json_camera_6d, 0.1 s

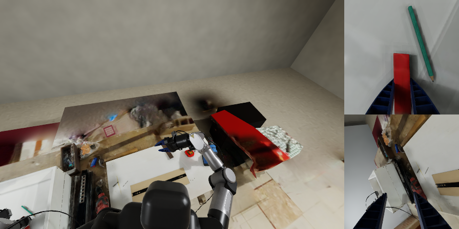R -96 231 992, -85 31 42, 49 73 47, 44. L -876 654 860, -34 42 84, 64 -54 54, 23. Camera 1229, 3 -69 -73
{"right": {"position": [-0.096, 0.231, 0.992], "rotation": [0.161, -0.611, 0.775, 0.493, 0.730, 0.473], "gripper": 0.044}, "left": {"position": [-0.876, 0.654, 0.860], "rotation": [-0.684, -0.725, 0.087, 0.645, -0.544, 0.537], "gripper": 0.023}}

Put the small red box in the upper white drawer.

{"right": {"position": [-0.096, 0.231, 0.992], "rotation": [0.161, -0.611, 0.775, 0.493, 0.730, 0.473], "gripper": 0.045}, "left": {"position": [-0.877, 0.656, 0.861], "rotation": [-0.689, -0.719, 0.089, 0.638, -0.545, 0.544], "gripper": 0.044}}
